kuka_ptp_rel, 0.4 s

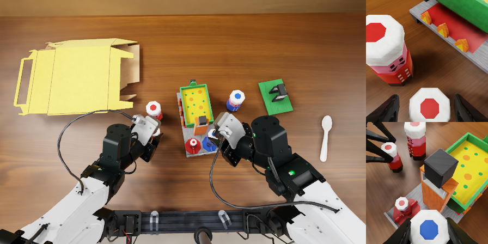R joints 26 55 27 -13 -19 -17, 231 -66 140, 48 62 -62, 79 -61 0, 31. L joints -18 68 13 15 13 11, 265 114 67, 63 -47 -62, -60 -80 0, 50. Camera 61 29 791, 31 -1 -95, -2 -100 0

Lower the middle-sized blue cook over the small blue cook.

R: PTP_REL {A1 -0.01, A2 0.86, A3 -1.94, A4 2.87, A5 -0.01, A6 0.00}
R: GRIP(20.0)
L: PTP_REL {A1 0.00, A2 -0.07, A3 0.00, A4 0.00, A5 0.00, A6 0.00}
L: GRIP(50.6)
